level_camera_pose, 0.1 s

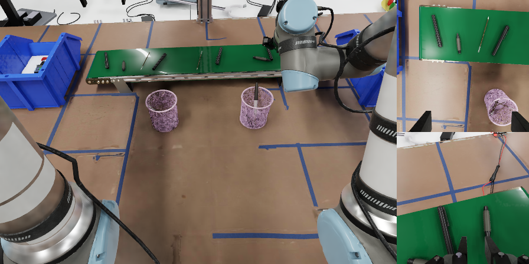R 260 502 742, 19 72 67, 97 -2 -25, 23. L -236 298 640, 0 100 0, 100 0 7, 89. Camera 614, -2 78 63, 100 3 0
R565626435519572567597498475023 L441575410500600500600500507089

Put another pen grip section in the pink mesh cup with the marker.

R571628439523566572595500470022
